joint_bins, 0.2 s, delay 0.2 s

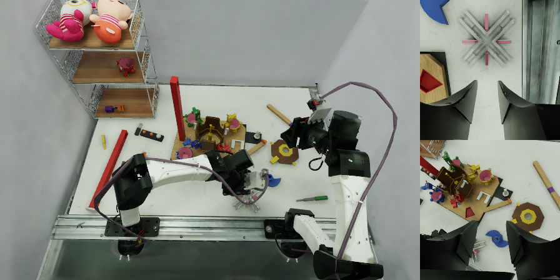R joints -6 54 70 -50 -27 -5, 256 -255 305, 79 37 -49, 34 -93 -16, 48. L joints -69 104 78 -37 15 25, 128 -87 90, -7 -51 -86, -99 11 2, 35. Camera -160 31 953, 51 -2 -86, 1 -100 3

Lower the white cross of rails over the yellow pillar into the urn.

127 127 129 128 127 128 143 128 128 127 128 128 128 103
